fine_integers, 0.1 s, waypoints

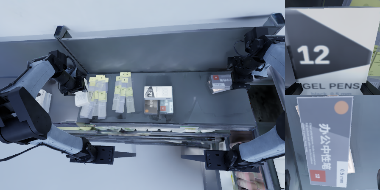R 349 -337 105, 12 1 -99, -99 -1 -12, 97. L 295 400 76, -1 0 -100, 31 -95 0, 57. Camera 11 -2 710, 38 11 -92, 4 -99 -10
34944,-33664,10506,-21632,21509,-1187,9706,29458,40020,7611,30998,4959,-135,5749

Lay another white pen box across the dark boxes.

34975,-33688,10540,-21569,21568,-1251,9820,27414,32590,8634,31357,-1067,-416,2953
